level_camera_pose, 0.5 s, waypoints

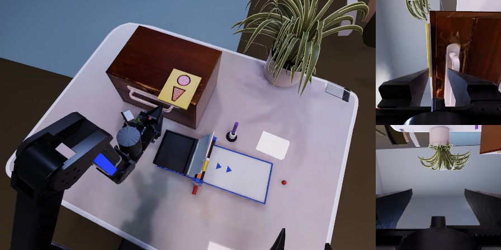R 236 495 -60, 29 18 94, -95 -4 30, 90. L -101 600 305, 43 14 89, -6 99 -13, 35. Camera 803, -2 92 39, 100 2 0
R559624235529518594405496530090 L475650326543514589494599487035

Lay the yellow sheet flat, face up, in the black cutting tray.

L475649327543512589495599489034
